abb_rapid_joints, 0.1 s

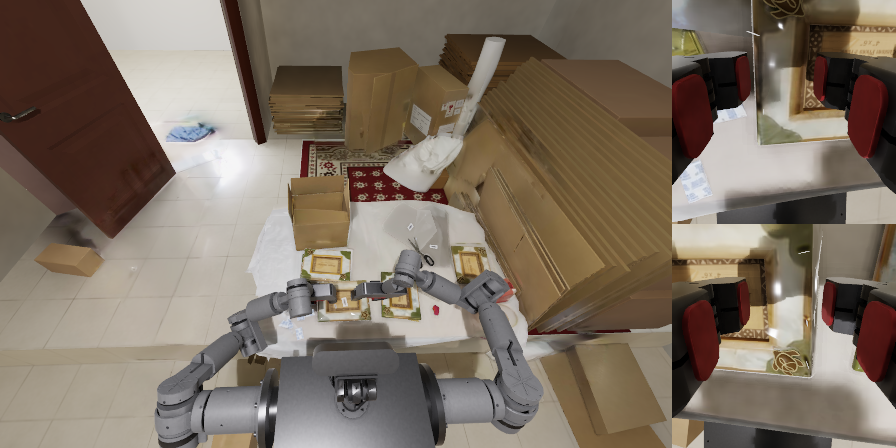R joints -21 78 30 -97 55 102 67, 462 -124 65, 32 15 -94, 4 -99 -15, 81. L joints -132 -102 157 -104 -23 114 -81, 452 72 63, 30 -16 -94, -7 -99 15, 71. Camera -81 49 1256, 64 -4 -77, -4 -100 2
T_ROB_R: MoveAbsJ [-21.0,78.1,30.3,-96.7,54.7,101.8,67.5], vmax, fine, tool0;
T_ROB_R: g_MoveTo 81.0;
T_ROB_L: MoveAbsJ [-132.1,-102.3,157.4,-103.9,-23.4,114.1,-81.4], vmax, fine, tool0;
T_ROB_L: g_MoveTo 70.6;

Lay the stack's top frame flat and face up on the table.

T_ROB_R: MoveAbsJ [-21.3,77.8,30.4,-96.7,54.8,101.6,67.4], vmax, fine, tool0;
T_ROB_R: g_MoveTo 73.8;
T_ROB_L: MoveAbsJ [-131.8,-102.1,157.6,-104.2,-23.1,113.9,-81.4], vmax, fine, tool0;
T_ROB_L: g_MoveTo 80.6;
